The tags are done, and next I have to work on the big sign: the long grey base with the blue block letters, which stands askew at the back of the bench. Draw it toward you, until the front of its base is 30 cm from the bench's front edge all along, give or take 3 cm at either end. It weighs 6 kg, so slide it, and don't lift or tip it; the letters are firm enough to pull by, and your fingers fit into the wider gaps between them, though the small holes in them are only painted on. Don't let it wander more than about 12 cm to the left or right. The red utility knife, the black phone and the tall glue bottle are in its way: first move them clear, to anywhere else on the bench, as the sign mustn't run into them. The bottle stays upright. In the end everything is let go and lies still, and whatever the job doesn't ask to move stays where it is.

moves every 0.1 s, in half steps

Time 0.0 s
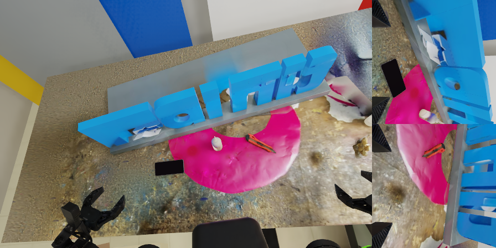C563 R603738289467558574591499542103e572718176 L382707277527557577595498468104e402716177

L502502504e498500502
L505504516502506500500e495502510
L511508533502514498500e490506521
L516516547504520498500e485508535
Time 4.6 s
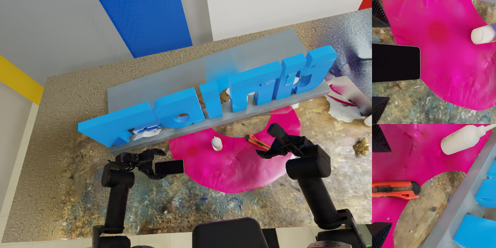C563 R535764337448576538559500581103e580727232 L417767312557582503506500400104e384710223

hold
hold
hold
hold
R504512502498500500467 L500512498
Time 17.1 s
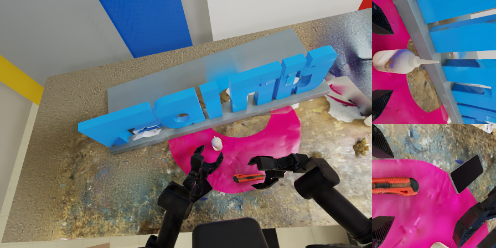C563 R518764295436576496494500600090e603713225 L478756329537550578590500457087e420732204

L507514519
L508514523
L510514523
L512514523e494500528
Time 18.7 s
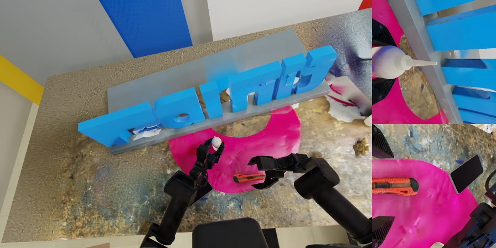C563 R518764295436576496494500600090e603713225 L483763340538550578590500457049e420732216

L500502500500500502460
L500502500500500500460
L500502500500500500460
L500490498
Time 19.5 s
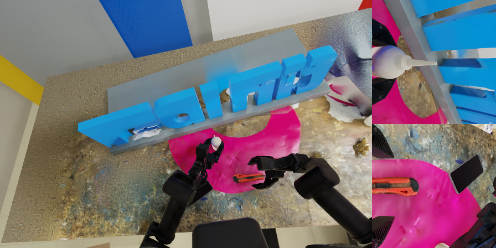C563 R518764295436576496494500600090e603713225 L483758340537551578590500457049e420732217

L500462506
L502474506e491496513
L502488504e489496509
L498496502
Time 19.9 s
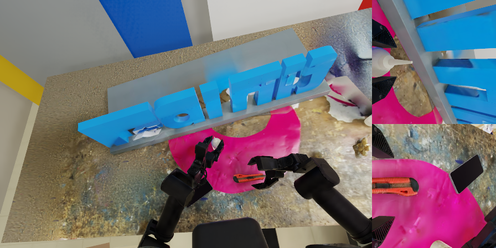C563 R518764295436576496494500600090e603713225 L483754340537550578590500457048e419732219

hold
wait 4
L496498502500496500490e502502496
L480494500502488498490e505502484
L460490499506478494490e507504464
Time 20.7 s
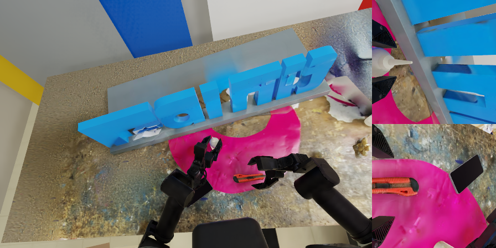C563 R518764295436576496494500600090e603713225 L481754341534549580592500461047e419732218

L434492493507466493490e510506445
L409498483505456492490e513504433
L386500469503446492490e516500421
L364504449501440492490e517496411
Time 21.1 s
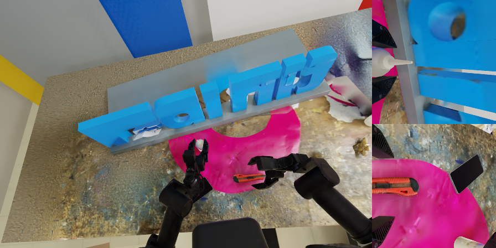C563 R518764295436576496494500600090e603713225 L458751338504543590600497498047e422732204

L347510428499434492490e518490403
L335518405496430494490e518482401
L337522385492432497490e518476403
L344522367490434499490e517472409
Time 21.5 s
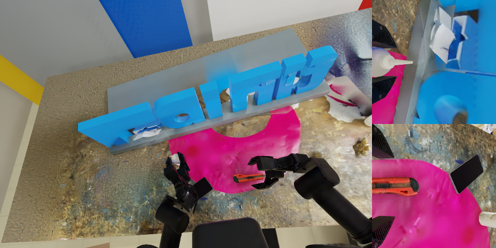C563 R518764295436576496494500600090e603713225 L428752322465545583591494541047e424730187

L360516363490436499490e517468417
L382514364488444499490e514468429
L407510378490454499490e511470441
L433506404492466501490e510474455
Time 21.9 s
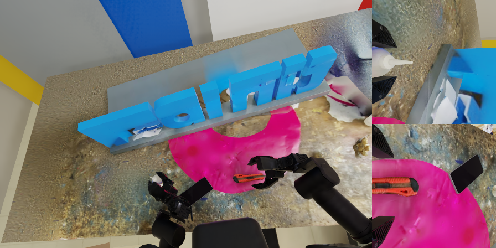C563 R518764295436576496494500600090e603713225 L402753295435549558566498575047e427724173

L465504441494480502490e506484472
L486502475498492500490e503492486
L496500494
hold
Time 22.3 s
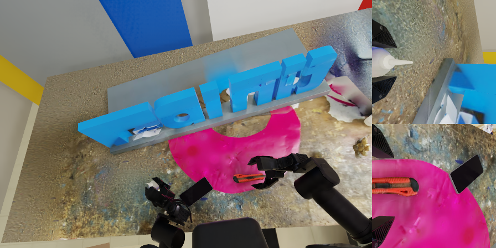C563 R518764295436576496494500600090e603713225 L397754288430550551559500580047e427722170

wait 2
L500512498
L500524500
L502534498e470496504
L506544496e463496507
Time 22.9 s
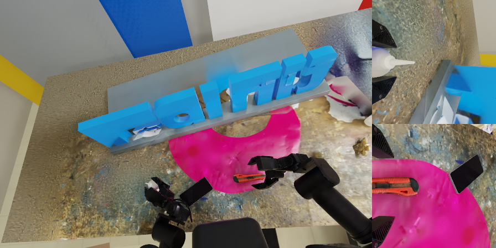C563 R518764295436576496494500600090e603713225 L396754289429547552558497582047e426722171

L508550497492504499490
L513554491490504497490
L515558489490504495490
L517562487488504495490e484496501
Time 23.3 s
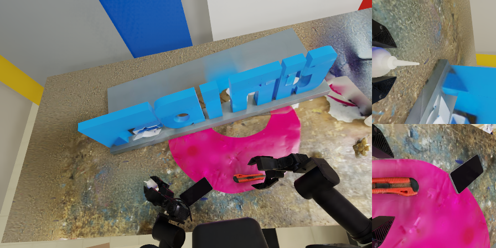C563 R518764295436576496494500600090e603713225 L395754290428545553558496582047e423722171

L519560485486504495529e484496501
L519560485486506495529
L513546485488504497524
L500502498498500500509
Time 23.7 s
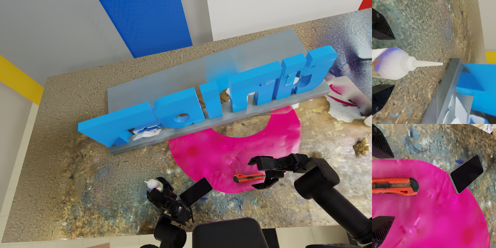C563 R518764295436576496494500600090e603713225 L397762288430550552559500580074e421721171

hold
hold
hold
hold
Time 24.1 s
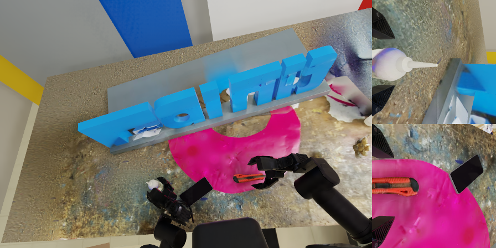C563 R518764295436576496494500600090e603713225 L398762288430550551559500580075e421721171

L506494496500500500529
L515486489500500500529
L521484486500500500522
L521486486500500500508
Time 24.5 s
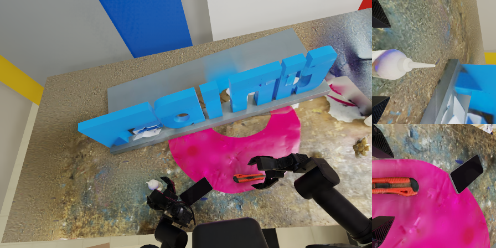C563 R518764295436576496494500600090e603713225 L400759286430549551559500581103e422720170

L521486486
L521484486
L521484486
L521484486
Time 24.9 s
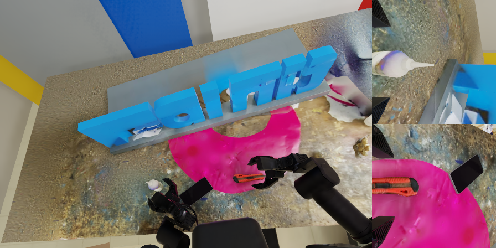C563 R518764295436576496494500600090e603713225 L403756283430549551559500581104e422719168

L521486484
L523486484
L523486486
L521484486
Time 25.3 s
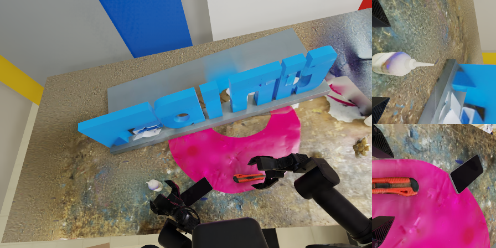C563 R518764295436576496494500600090e603713225 L407752280430549551559500581104e423718166

L513492491e517494487
L506500496e517496489
L502502496
hold
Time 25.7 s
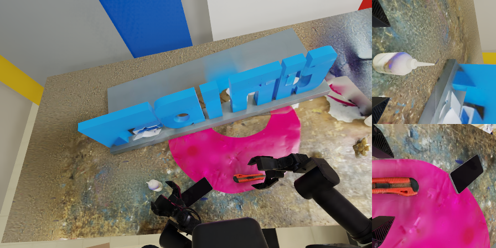C563 R518764295436576496494500600090e603713225 L408752280430550551559500581104e425718165

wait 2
R499498512502504502500e498502502
R498496548507512507500e492508505
R500492598515522515500e481514511
R507482643522534522500e472520518
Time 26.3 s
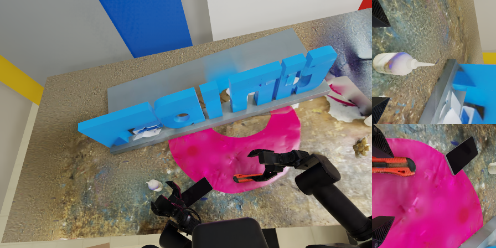C563 R517762309430571510506492600090e600715227 L409752280430550551559500581104e425718165

R522472676528546528500e466524521
R541458696529554534500e460526525
R568450706529562538500e453528530
R594442704531568541500e451526534
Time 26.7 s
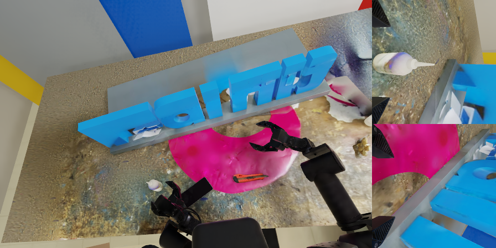C563 R528753350428545553549478584090e592720232 L409752280430550551559500581104e425718165

R620446686527572542500e449522534
R638456659523572544500e449520534
R646470628519568542500e451516534
R643486596513562537500e455512531
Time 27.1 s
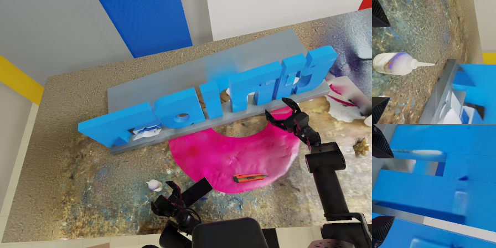C563 R553744379452518586585485550090e584724237 L409752280430550551559500581104e425718165

R627500564510554531500e462508525
R597508540506542523500e472506520
R557510519501524514500e483504513
R517504507500508506500e492502505
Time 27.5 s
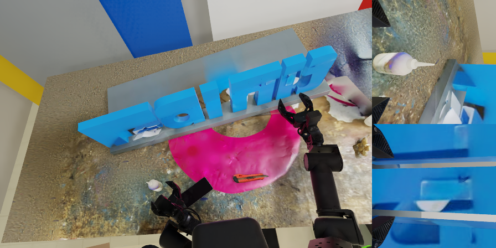C563 R573745388478507597598499522090e578725241 L409752280430550551559500581104e425718165

R504500502
hold
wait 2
L504504506500502498500e500502504
L519512520500504496500e501512514
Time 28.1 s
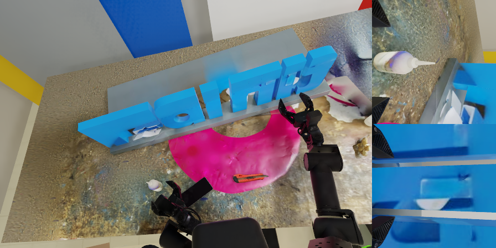C563 R574745388479507598598500521090e578725241 L409752280431550552560500580104e425718165

L537524541502508494500e503524532
L561534563505512490500e506534551
L580536585507516489500e507542567
L598534602509520489500e509546585
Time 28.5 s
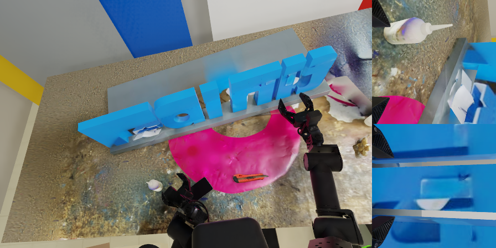C563 R574745388479507598598500521090e578725241 L420759291438553558566494575104e427724174

L611528615509524489500e510546599
L624520626511528491500e509542611
L630508635513530493500e510536623
L632498637512532497500e510526631
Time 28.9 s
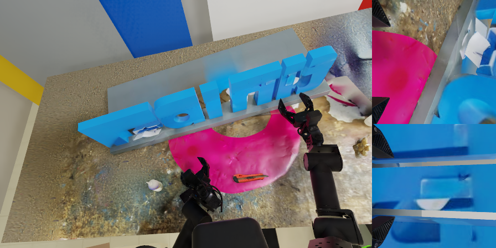C563 R574745388479507598598500521090e578725241 L448765318457553573580484558104e429732198

L628484635514532503500e509514635
L620474632515532507500e509502637
L608466627517530511500e509490635
L589460621517526515500e508480631
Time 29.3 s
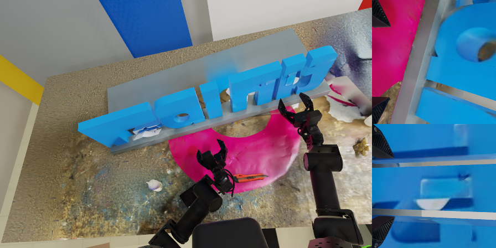C563 R574745388479507598598500521090e578725241 L472762342472543586591485538104e431733224

L573456612515524517500e508470623
L556452605515520519500e507464611
L539450595515514519500e506460599
L525454584515512519500e505460583
